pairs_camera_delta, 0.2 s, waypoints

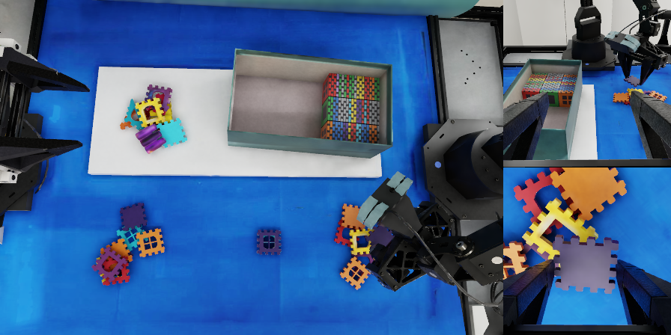R 240 130 607, -17 8 98, 70 -69 17, 46. L -198 -59 366, 100 2 3, -1 98 -22, 61. Camera 655, 6 -19 -98

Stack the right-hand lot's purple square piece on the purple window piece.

R: position x=-2 y=+4 z=-7 rotation rx=-0.7 ry=-1.1 rz=-0.6 grip=-7 | L: position x=+0 y=+0 z=+0
